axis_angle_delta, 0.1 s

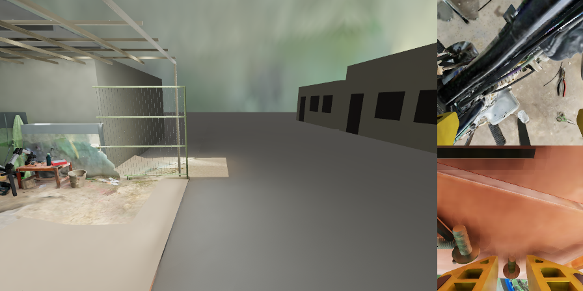R 304 -617 14, 29 36 -89, -76 64 1, 22. L 273 359 305, 43 0 -90, 3 -100 1, 94. Camera -4521 732 1173, 48 -85 -22, -87 -49 0

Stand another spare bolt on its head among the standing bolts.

right position: 0.0 0.0 0.0; rotation: 0.92 0.31 -0.22 0.2; gripper: 2.2
left position: 0.0 0.0 0.0; rotation: 0.41 -0.60 -0.69 0.1
